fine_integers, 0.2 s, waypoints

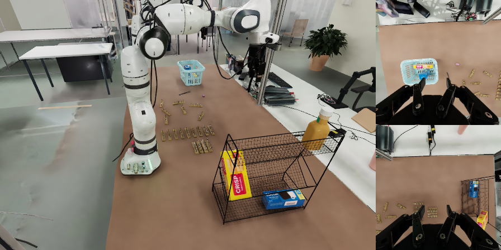R 579 -506 476, 9 -3 -100, -2 -100 3, 66. L 583 471 477, 0 2 -100, -1 -100 -2, 66. Camera 41 -1402 865, 17 81 -57, 98 -21 0
57920,-50625,47588,31067,-359,1455,6630,58266,47069,47746,-31212,231,-10,6637

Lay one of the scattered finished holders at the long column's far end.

55838,-45926,44954,31070,-239,1471,5972,55350,42795,46057,-31065,3524,-449,3382
